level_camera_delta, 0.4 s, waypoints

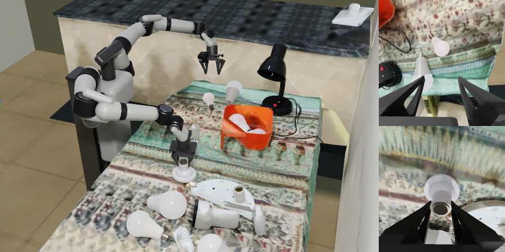R -23 1109 1351, 0 100 0, 99 0 -13, 40. L 117 1030 1993, 2 93 -36, -83 21 51, 74. Camera 1169, 0 56 83, 100 0 0

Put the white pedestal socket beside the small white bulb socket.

R501477505500498500460 L500500500500500500501
